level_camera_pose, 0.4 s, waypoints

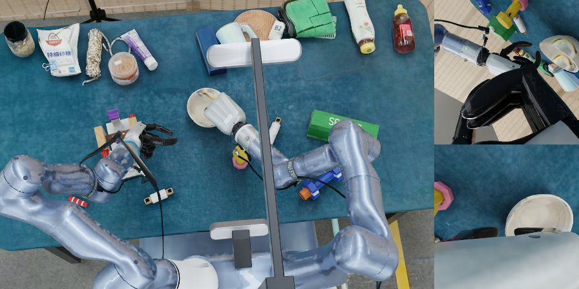R 12 1398 594, -9 98 17, -75 -18 64, 22, tips -6 97 114, -22 113 143, -25 79 89, -39 79 74, -58 82 68. L -116 1299 504, 93 23 29, -36 65 67, 43, tips 5 90 127, 24 126 145, 24 77 86, 39 75 74, 56 75 66. Camera 1474, 0 94 35, 100 0 0
R503849398491598517425482564022t500500500i500500500m500500500r500500500l500500500 L471825376593523529464565567043t500500500i500500500m500500500r500500500l500500500

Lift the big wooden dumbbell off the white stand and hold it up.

R503849398491598518425482563029t500500499i500499500 L459827381575565512458532585041
